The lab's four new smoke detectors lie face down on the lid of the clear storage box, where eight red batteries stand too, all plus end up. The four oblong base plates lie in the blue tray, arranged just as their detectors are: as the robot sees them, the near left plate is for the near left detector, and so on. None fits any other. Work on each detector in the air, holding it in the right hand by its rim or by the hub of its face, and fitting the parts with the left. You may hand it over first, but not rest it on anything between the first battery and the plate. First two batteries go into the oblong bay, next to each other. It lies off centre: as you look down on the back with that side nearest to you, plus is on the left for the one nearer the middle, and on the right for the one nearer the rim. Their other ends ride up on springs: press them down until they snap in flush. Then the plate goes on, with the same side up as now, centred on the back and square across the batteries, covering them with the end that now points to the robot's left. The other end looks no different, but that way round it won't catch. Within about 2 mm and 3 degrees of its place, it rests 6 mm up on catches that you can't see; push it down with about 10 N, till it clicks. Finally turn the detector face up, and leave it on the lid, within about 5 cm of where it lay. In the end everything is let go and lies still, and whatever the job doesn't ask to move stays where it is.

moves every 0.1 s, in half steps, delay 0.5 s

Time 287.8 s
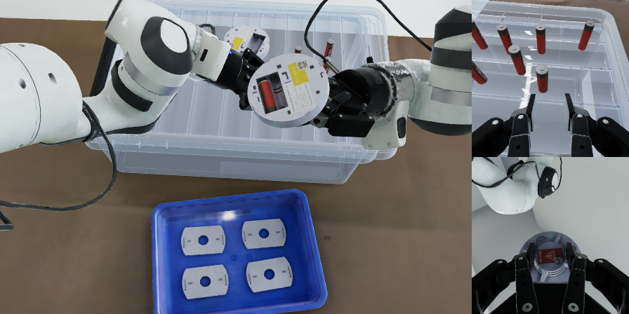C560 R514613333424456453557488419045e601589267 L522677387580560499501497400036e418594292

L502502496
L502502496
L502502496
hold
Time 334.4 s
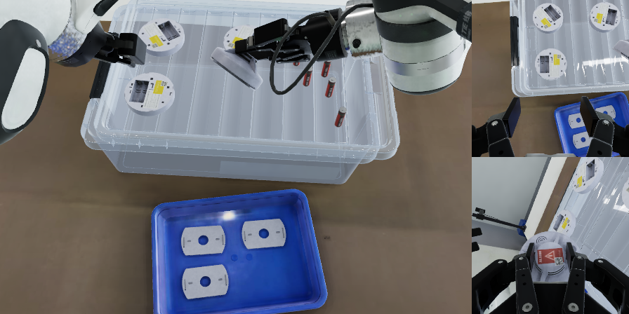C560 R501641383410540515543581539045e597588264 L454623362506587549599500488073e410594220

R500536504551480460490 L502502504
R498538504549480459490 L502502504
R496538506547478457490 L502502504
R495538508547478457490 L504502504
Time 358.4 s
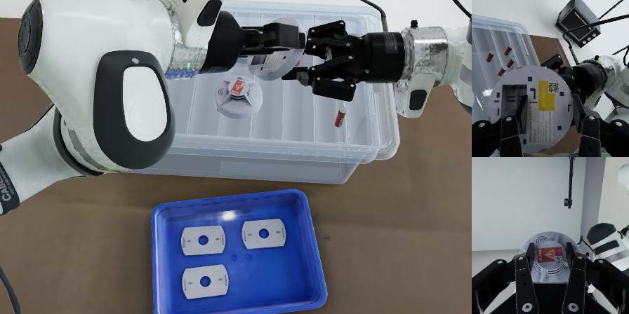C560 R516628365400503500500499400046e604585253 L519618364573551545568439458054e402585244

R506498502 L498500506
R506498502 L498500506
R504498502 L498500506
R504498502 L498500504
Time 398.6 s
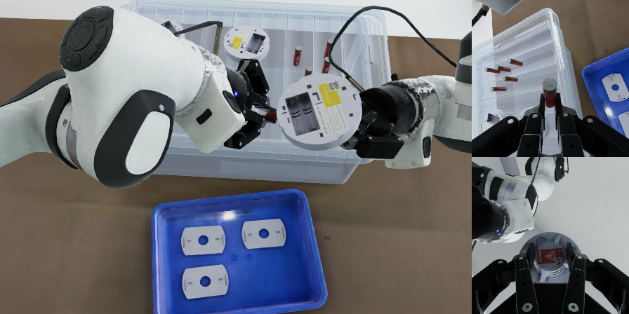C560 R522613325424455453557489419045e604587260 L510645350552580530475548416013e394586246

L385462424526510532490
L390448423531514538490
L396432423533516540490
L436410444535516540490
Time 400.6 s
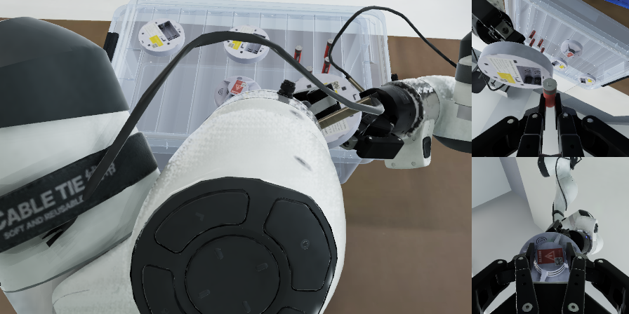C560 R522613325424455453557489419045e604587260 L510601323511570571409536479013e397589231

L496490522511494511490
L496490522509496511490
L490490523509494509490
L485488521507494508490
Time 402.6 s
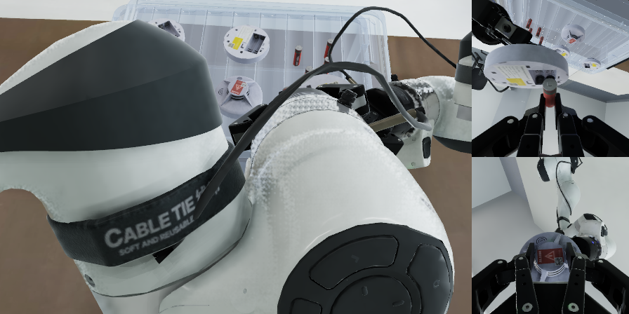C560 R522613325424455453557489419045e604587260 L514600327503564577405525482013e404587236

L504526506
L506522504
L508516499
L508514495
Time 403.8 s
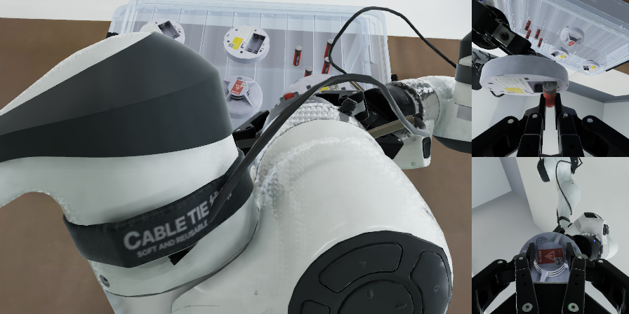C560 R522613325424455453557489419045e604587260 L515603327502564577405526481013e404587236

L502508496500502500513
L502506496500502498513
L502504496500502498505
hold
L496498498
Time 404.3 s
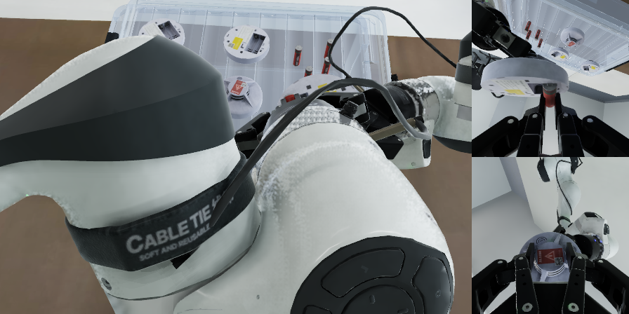C560 R522613325424455453557489419045e604587260 L515604327502564577405526481013e404587236

L496498498
L494500498
L494500498
L494500498
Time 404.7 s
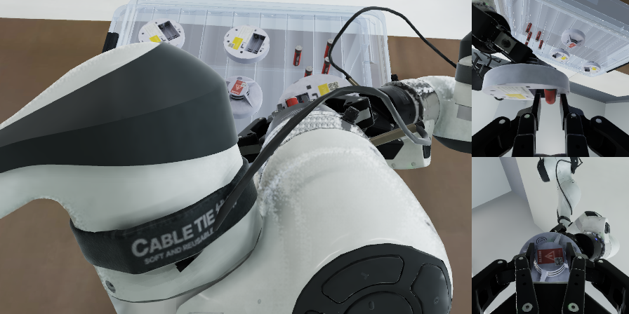C560 R522613325424455453557489419045e604587260 L516605327502564577405526482026e404587236

L494500498
L494488500
L492478503
L493474513
L494474522
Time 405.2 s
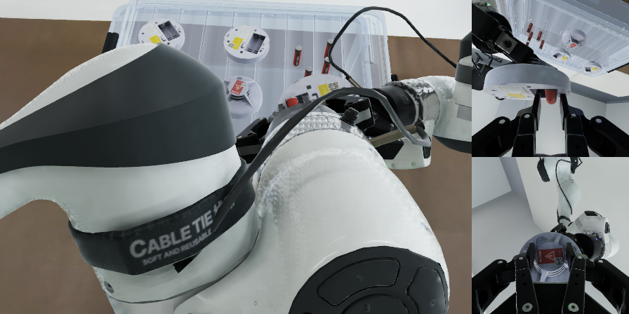C560 R522613325424455453557489419045e604587260 L515605327503563577405526482026e403587236

L500480522
L503486520
L507492514496504504474
L511494507496506504474
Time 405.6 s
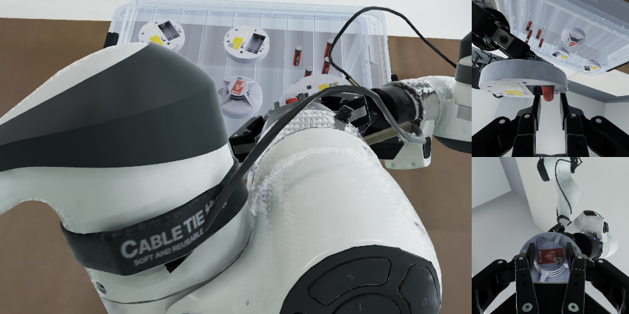C560 R522613325424455453557489419045e604587260 L514604327503563578405527482026e403587235

L513500507496506504475
L514506505496506504491
L514512505496506506500
L516518505496506506500
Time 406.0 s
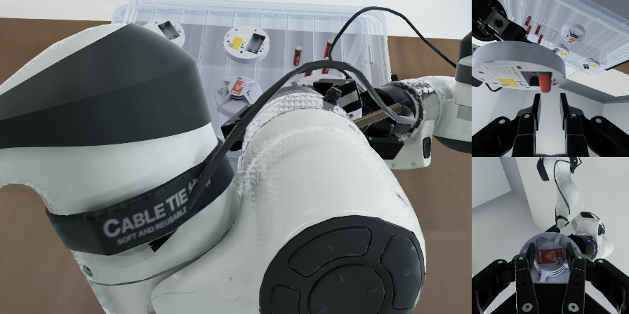C560 R522613325424455453557489419045e604587260 L512602330503563578406528480026e402587235

L516516505496504504500
L518518503496504504500
L518522503496504504500
L518522503496504504500
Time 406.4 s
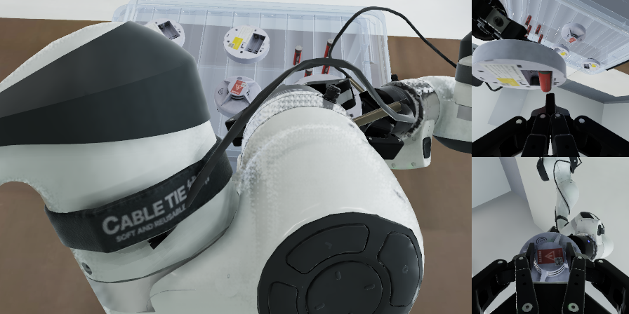C560 R522613325424455453557489419045e604587260 L513602330503563578406528481000e402587235

L518524503496504504500
L518526503496504504500
L518526503496504504500
L518526503496504504500
L516524503496502504500
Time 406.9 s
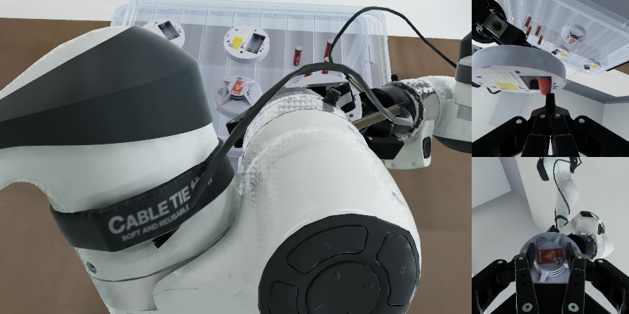C560 R522613325424455453557489419045e604587260 L513603330503563578406528481000e402587235

L516524503496502504500
L516524501496502504500
L516524501496502504500
L516522501
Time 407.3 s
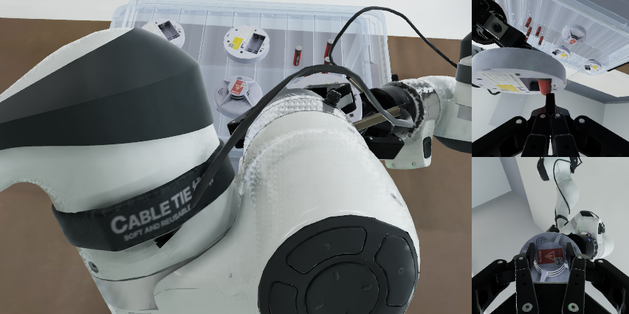C560 R523613325424455453557489419045e604587260 L513604330503563578406528481000e402587235

L516520503
L514512503
L514510503
L514510503
L514510503
L514510503
L514510503
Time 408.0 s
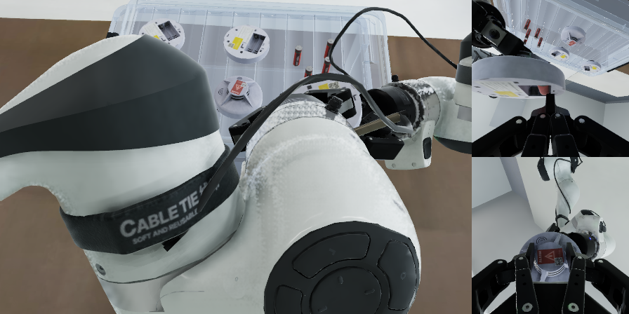C560 R523614325424455453557489418045e604587260 L513605330503563578405527482000e403587235

L514510503
L514510503
L514510503
L514510503
L512500503
L510492501
L500472500496502500500
L490454497494500498500
L469450492485496491500
R500506500 L447450490477492484500
R502510502 L425458487470486478500
R506512502 L407464482468484474500
R506512504 L400488475466482472500
R506512504 L400510469466480472500
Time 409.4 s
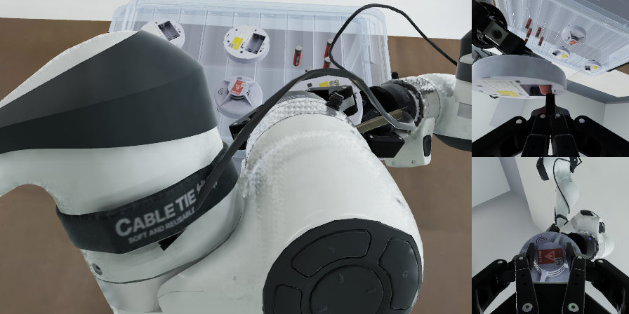C560 R522612325425455452557490419045e604587260 L513604330503564577406528481000e402587235

R506512504 L420512473479486481500
R504510504 L430532477481486483500
R504508504 L440548478479484481500
R502504502 L446552480479484481500
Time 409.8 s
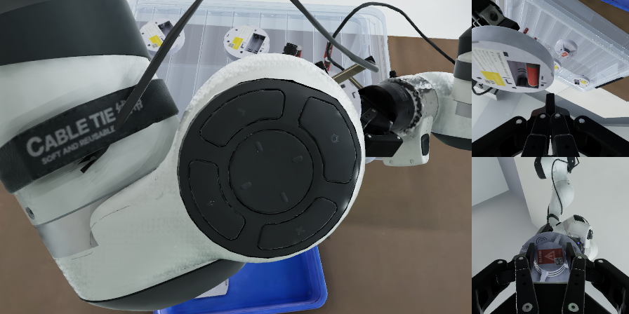C560 R522612325425455452558491419045e604587260 L507603330507575566412535469000e400587235

L462554503478482477536
L475554522476480476536
L486538523480482477535
L501530538481482479521
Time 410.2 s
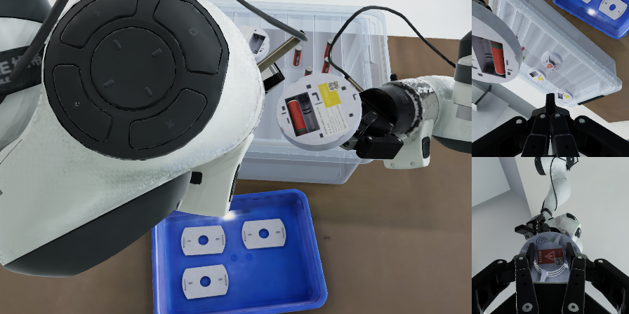C560 R522613325425454453557489419045e604587260 L498608328509583555418538457000e394589232

L518524551481482479508
L528522560479482479500
L535526572478480477500
L538524580476480478500
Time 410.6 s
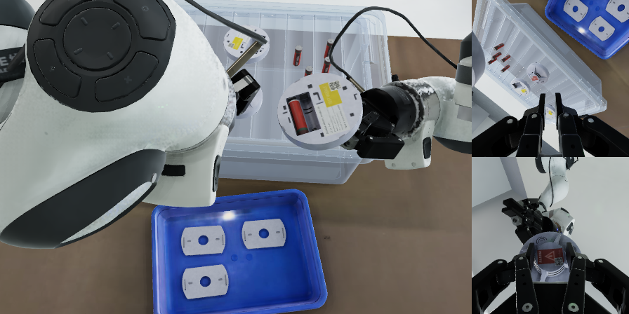C560 R523613325424454454557489418045e604587260 L493621330513589543427538443027e392589232

L537518578478480477500
L540514579478480477500
L540512581480478475500
L540510579482478477500
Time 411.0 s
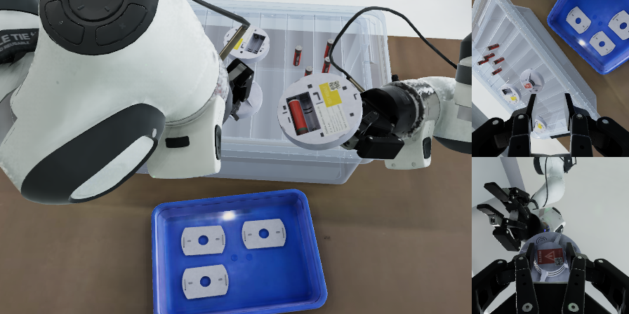C560 R523613325424454454557489418045e604587260 L496628337518592535436538433036e394587237

L540510581482478475500
L540512583482478475500
L540510581484480475500
L540512583486480473500
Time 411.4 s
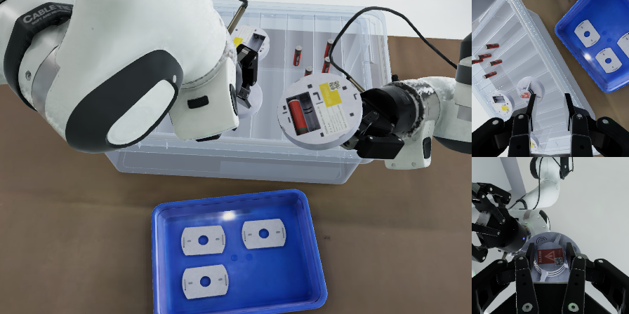C560 R523613325424454454557489418045e604587260 L500635346523593527446535424036e399585245

L542512585486478473500
L540510583488480473500
L540510585488480473500
L540510587488480471500
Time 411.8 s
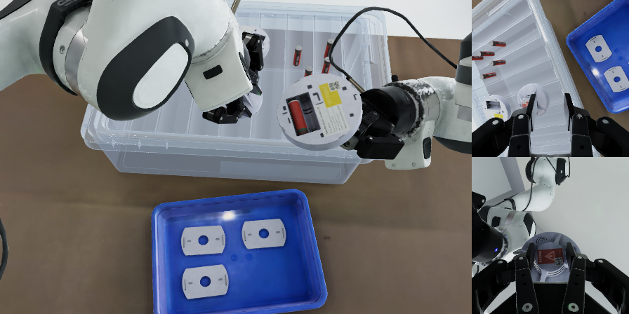C560 R523613325424454453557489419045e604587260 L505642357531593521459533415036e404584254

L540508585488482471500
L540510589488484471500
L542512591490484471500
L542510591492488472500
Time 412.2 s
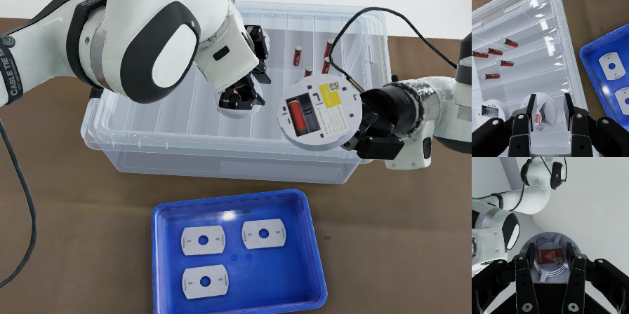C560 R523613325424454453557489419045e604587260 L511649367541590517473530409036e409585263

L542514591492488470500
L544516591492488466500
L540508581494490470500
L537514568492490470500
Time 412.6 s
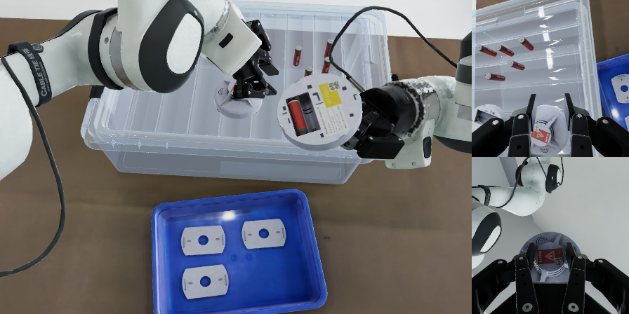C560 R523613325424455453557489419045e604587260 L516656377551585515488524404036e414586272

L534514554492490468500
L531508544494490470500
L526506534496492474500
L524498526496494476500
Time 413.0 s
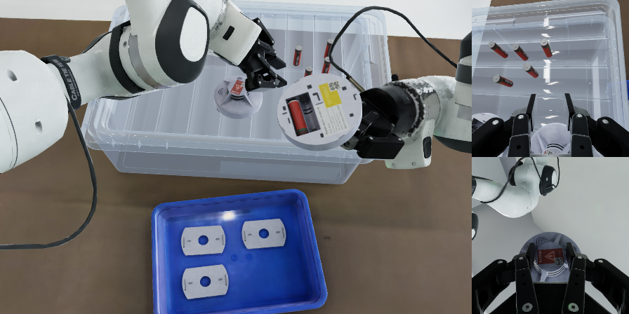C560 R523613325424455453557489419045e604587260 L521663388561578514501517401036e418590281

L521492521499496480500
L517488519501498482500
L515484517503500484500
L513480517505500486500
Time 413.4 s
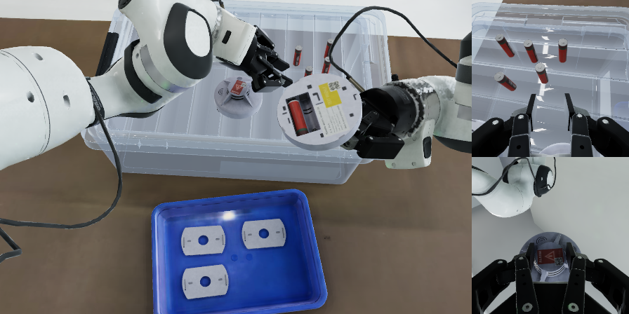C560 R523613325424455453557489419045e604587260 L524671393570570513511508401036e422593288

L513482515505500488500
L513482515505500488500
L513484513505500488500
L509480513505502490500
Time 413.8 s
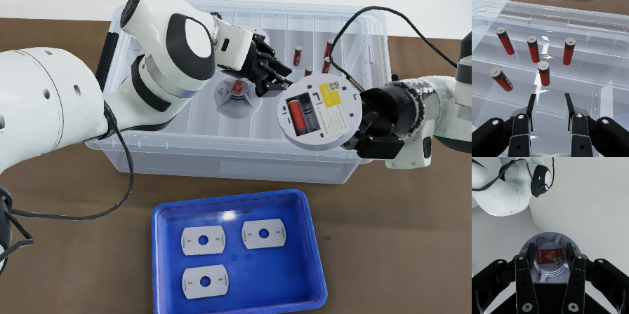C560 R523613325424455453557489419045e604587260 L526675394575565513516501401036e423594291

L507476514507502491500
L507470514510504493500
L507466512510504493500
L507466512510504495500
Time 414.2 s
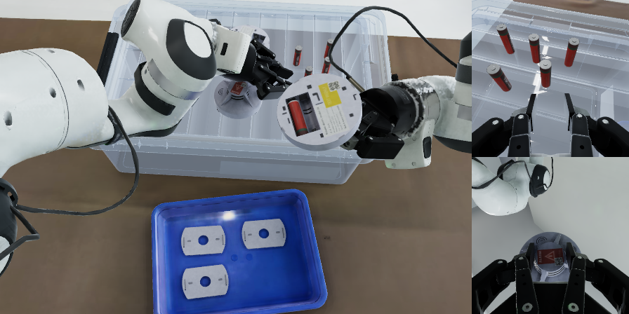C560 R522613325424455453557489419045e604587260 L528678395578561513519497402036e423595292

L507466512510504495500
L507468512508504495500
L505472510506502496500
L502482504
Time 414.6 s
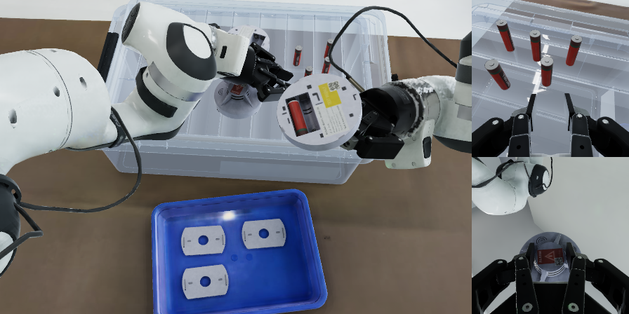C560 R522613325424455453557489419045e604587260 L528679395579560513519496402036e424596293

L502490498
L500496496
L500498494
L498500496
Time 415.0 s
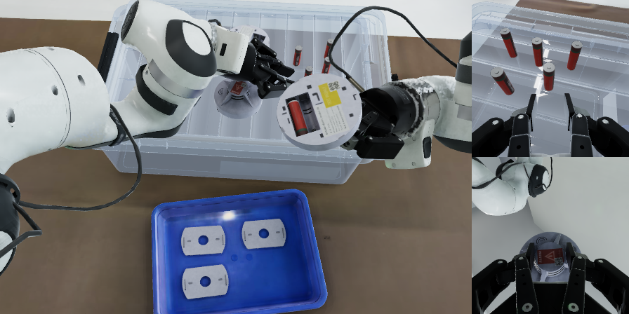C560 R522613325424455453557489419045e604587260 L528677396580559514518499402036e423596293

L498500496
L498500496
L498500496
L498500496
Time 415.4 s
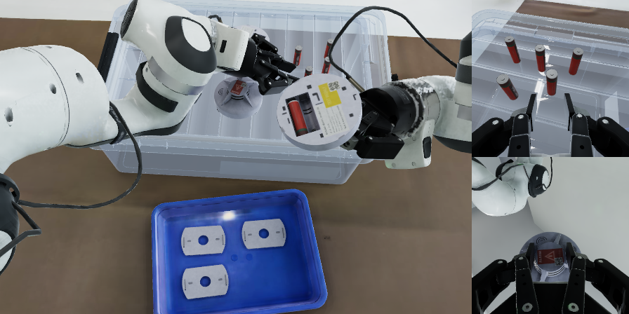C560 R522613325424455453557489419045e604587260 L529675397580558514518500402036e423596293

hold
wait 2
L498502498
L502506498
L506508500
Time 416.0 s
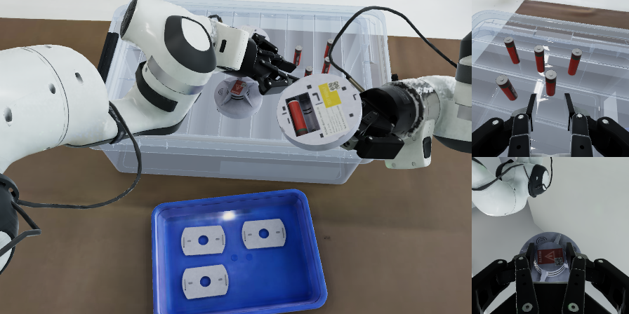C560 R522613325424455453557489419045e604587260 L529675397580558514517500402036e423596293

L516516501
L526520504
L532526506
L535530512
L533530516
L532526522
L530518524504498500492
L526514524504498500492
L524510524504496500493
L522510525
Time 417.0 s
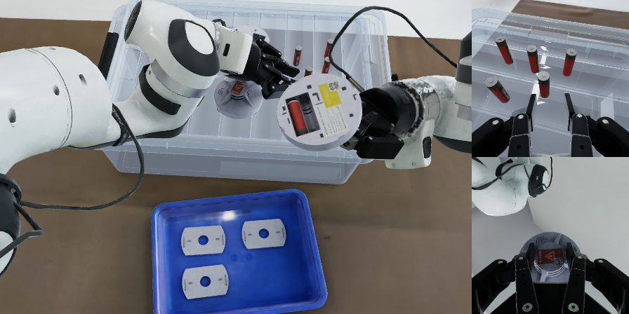C560 R522613325424455453557489419045e604587260 L531676395581558512516498401036e424596294

L522510523
L522510523
L519510519
L515510515
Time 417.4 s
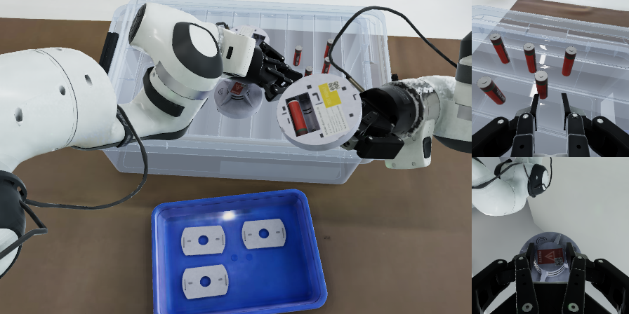C560 R522613325424455453557489419045e604587260 L532678395581558512516498401028e425597295

L507506510
L500500506
L496496500
L496494498
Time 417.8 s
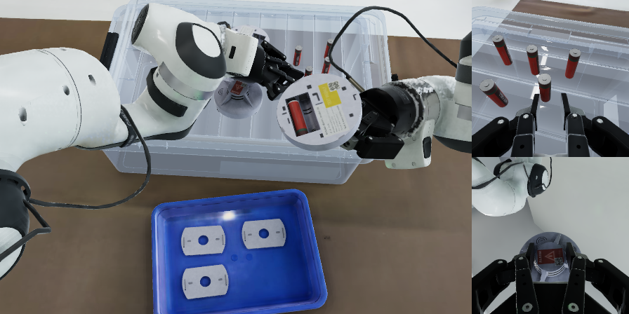C560 R522613325424455453557489419045e604587260 L533678396580558513517499402028e425598295

L494496496500502500472
L494496496500502502472
L494498494500500502473
L494498494500500502486
